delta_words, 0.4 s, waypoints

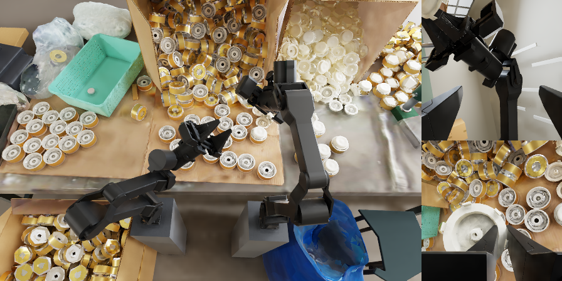R 143 654 511, -34 73 59, 80 55 -23, 7. L 42 604 374, 79 -50 35, -47 -86 -17, 78. Camera 940, 1 88 48, 100 -1 0

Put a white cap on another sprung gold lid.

R left 40 up 50 near 80 tipnear 16 cw 21 tipleft 27 close 5 L right 0 tipaway 0 close 1
